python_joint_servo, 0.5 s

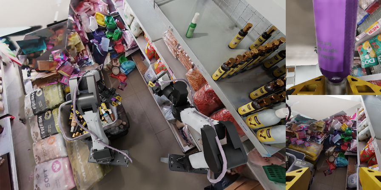R joints 21 94 39 40 -20 -14, 401 1 -145, 73 64 -25, 68 -72 15, 58. L joints 18 135 86 -71 32 -29, 316 219 -325, -25 -62 -74, 84 -51 15, 20. Camera 17 46 524, 39 2 -92, 9 -100 2
right.servo_j([0.358, 1.637, 0.672, 0.698, -0.345, -0.251])
right.gripper.move(0.058)
left.servo_j([0.308, 2.351, 1.498, -1.243, 0.552, -0.511])
left.gripper.move(0.020)

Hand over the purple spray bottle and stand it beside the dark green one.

right.servo_j([0.317, 1.854, 0.575, 1.023, -0.713, -0.390])
left.servo_j([0.219, 2.196, 1.392, -1.276, 0.879, -0.619])
left.gripper.move(0.000)
